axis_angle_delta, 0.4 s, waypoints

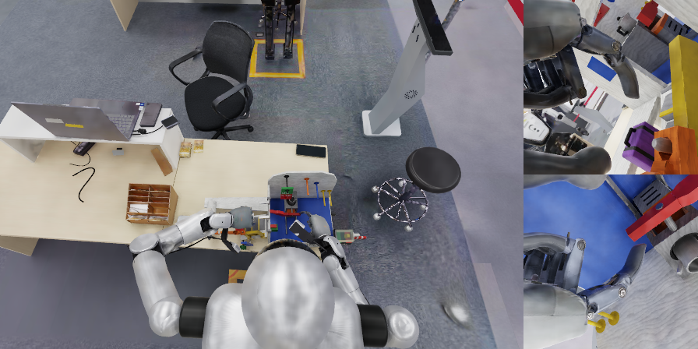R 378 -89 168, 20 61 -77, 98 -12 15, 54, tips 49 110 115, 44 178 115, 15 109 55, -1 115 59, -24 114 57. L 387 140 134, 55 -3 -83, -1 100 -5, 47, tips 44 -115 100, 45 -160 130, 17 -105 64, 1 -110 63, -23 -110 63. Camera -19 39 1316, 47 3 -88, 4 -100 -1

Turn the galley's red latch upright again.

right position: 0.1 0.1 -1.0; rotation: 0.31 -0.92 -0.24 0.2; gripper: 5.2; ring: 0.0 0.0 0.0
left position: 0.0 0.0 0.0; gripper: 4.9; thumb: 0.0 0.0 -0.1; index: 0.0 0.0 0.0
